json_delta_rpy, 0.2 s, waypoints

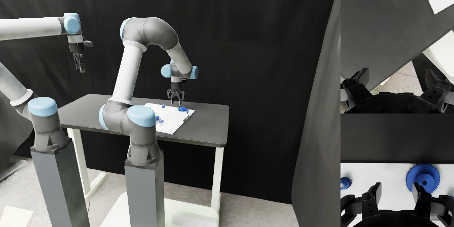R 632 -259 56, -1 0 -100, -18 -98 0, 48. L 330 253 326, 2 1 -100, -67 -74 -3, 85. Camera -807 -576 585, 90 22 -38, 24 -97 -1

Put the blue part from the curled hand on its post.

{"right": {"position": {"x": -1.7, "y": -19.8, "z": 5.0}, "rotation": {"roll": -0.1, "pitch": -0.3, "yaw": -0.2}}}
